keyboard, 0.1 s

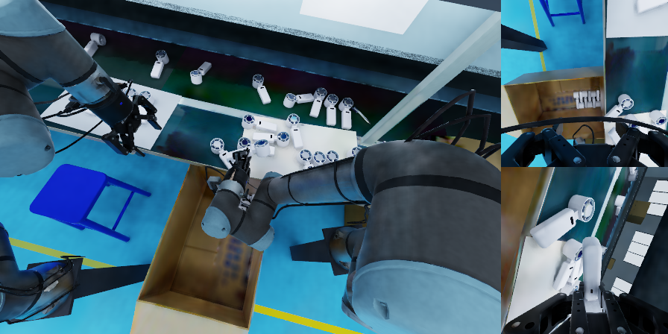R 27 629 343, 28 38 88, -25 -86 45, 24. L -251 477 294, 25 97 -7, 30 -1 95, 87. Camera 769, 6 90 42, 100 -6 0

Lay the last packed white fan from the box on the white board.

R> d14 f8 w4 x24
